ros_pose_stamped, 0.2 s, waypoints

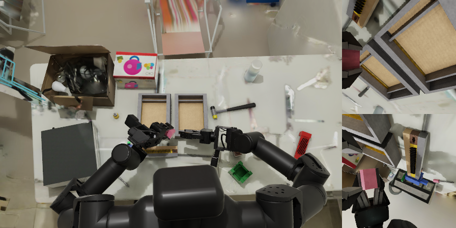R 353 -29 136, 22 95 -22, -39 29 87, 57. L 369 41 134, 33 -53 -78, 68 -44 59, 30. Camera 36 23 1308, 33 0 -94, -3 -100 -1
right_pose: {position: {x: 0.3531, y: -0.0292, z: 0.1358}, orientation: {x: -0.091, y: 0.777, z: 0.587, w: 0.210}}
right_gripper: {position: 0.0573}
left_pose: {position: {x: 0.3695, y: 0.0415, z: 0.1342}, orientation: {x: 0.848, y: 0.415, z: 0.036, w: 0.328}}
left_gripper: {position: 0.0304}

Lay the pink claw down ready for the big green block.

right_pose: {position: {x: 0.3535, y: -0.0289, z: 0.1353}, orientation: {x: -0.091, y: 0.777, z: 0.587, w: 0.209}}
right_gripper: {position: 0.0579}
left_pose: {position: {x: 0.3555, y: 0.0633, z: 0.1432}, orientation: {x: 0.868, y: 0.352, z: 0.082, w: 0.340}}
left_gripper: {position: 0.0000}
